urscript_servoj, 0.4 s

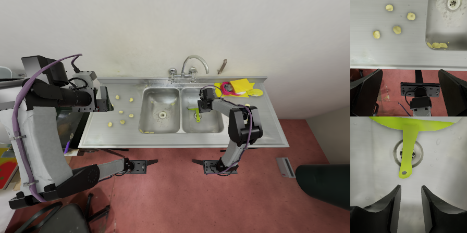R joints 10 120 73 -22 2 0, 415 -224 131, 37 4 -93, 15 -99 2, 31. L joints 12 85 111 -87 4 10, 275 343 468, 48 3 -88, 1 -100 -2, 87. Camera 62 -2 883, 38 0 -93, 0 -100 0
servoj([0.1698, 2.0903, 1.2758, -0.3785, 0.0281, 0.0038]) # right
rq_move(164) # right
servoj([0.2137, 1.4920, 1.9292, -1.5175, 0.0736, 0.1831]) # left
rq_move(0) # left

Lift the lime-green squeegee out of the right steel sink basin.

servoj([0.1681, 2.2326, 1.1964, -0.1072, 0.0252, 0.1039]) # right
rq_move(80) # right
